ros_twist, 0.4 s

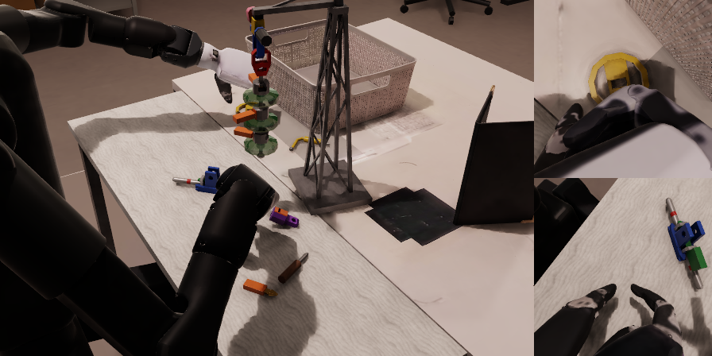R 354 -39 59, -34 49 -80, 82 57 0, 17, tips 6 98 169, 8 139 178, -12 101 122, -23 102 121, -37 101 123. L 584 308 47, 17 12 -98, 75 -66 6, 87, tips 29 84 164, 28 191 165, 30 111 106, 50 114 101, 65 118 97. Camera 47 -779 683, 39 72 -58, 88 -48 -1

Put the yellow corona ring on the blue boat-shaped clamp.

right_twist: {linear: {x: 0.000, y: 0.000, z: 0.000}, angular: {x: 0.00, y: 0.00, z: 0.00}}
right_gripper: {position: 0.025}
right_thumb: {thumb_x: 0.000, thumb_y: 0.000, thumb_z: 0.000}
right_index: {index_x: 0.000, index_y: 0.000, index_z: 0.000}
right_middle: {middle_x: 0.000, middle_y: 0.000, middle_z: 0.000}
right_ring: {ring_x: 0.000, ring_y: 0.000, ring_z: 0.000}
right_little: {little_x: 0.000, little_y: 0.000, little_z: 0.000}
left_twist: {linear: {x: 0.017, y: 0.036, z: -0.016}, angular: {x: -0.15, y: 0.21, z: 0.20}}
left_gripper: {position: 0.093}
left_thumb: {thumb_x: 0.000, thumb_y: 0.000, thumb_z: 0.000}
left_index: {index_x: 0.000, index_y: 0.000, index_z: 0.000}
left_middle: {middle_x: 0.000, middle_y: 0.000, middle_z: 0.000}
left_ring: {ring_x: 0.000, ring_y: 0.000, ring_z: 0.000}
left_little: {little_x: 0.000, little_y: 0.000, little_z: 0.000}
